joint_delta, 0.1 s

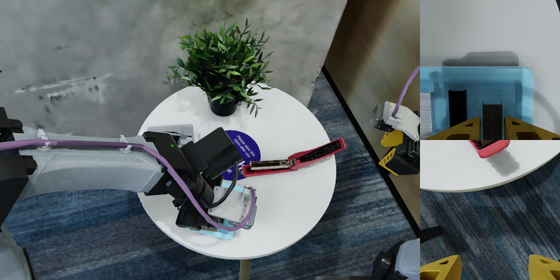R joints -28 90 60 -65 -27 -99, 254 -358 88, 15 44 -89, 94 -34 0, 42. L joints -61 100 58 -31 11 43, 146 -20 29, -3 -35 -94, -96 26 -7, 11. Camera -116 3 718, 54 -2 -84, -1 -100 1

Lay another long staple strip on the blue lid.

R500500500500500500499 L497497504509496500494
